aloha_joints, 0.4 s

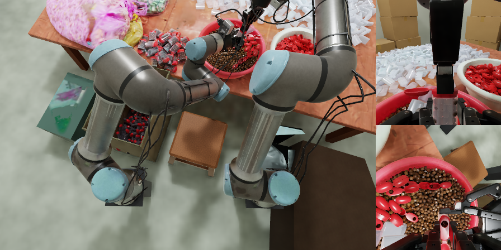R joints 81 -54 56 -73 -76 -50, 677 -208 232, -27 29 -92, -58 71 39, 17. L joints 45 -51 97 -201 -95 183, 666 -195 200, 59 -69 -42, -77 -64 -1, 37. Camera -27 38 999, 31 0 -95, 2 -100 1
[0.789, -0.888, 1.690, -3.512, -1.651, 3.188, 0.42, 1.421, -0.943, 0.969, -1.276, -1.323, -0.881, 0.19]

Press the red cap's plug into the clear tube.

[0.790, -0.886, 1.690, -3.509, -1.652, 3.189, 0.00, 1.423, -0.941, 0.982, -1.287, -1.321, -0.880, 0.00]
